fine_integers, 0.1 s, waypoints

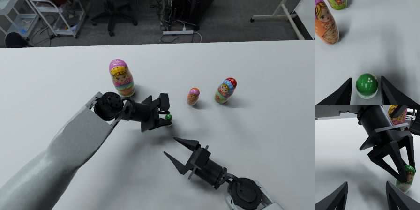R 348 -39 79, 58 80 -14, 81 -58 3, 50. L 452 -31 50, 6 -78 -62, -100 -8 1, 38. Camera 254 -10 559, 44 3 -90, -1 -100 -3
34758,-3923,7853,-17768,-9428,-15707,5003,45157,-3082,4985,17604,-16114,8431,3760

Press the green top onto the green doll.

34675,-4013,7587,-17919,-9494,-15610,5114,45183,-3285,5400,17443,-16096,8619,3922
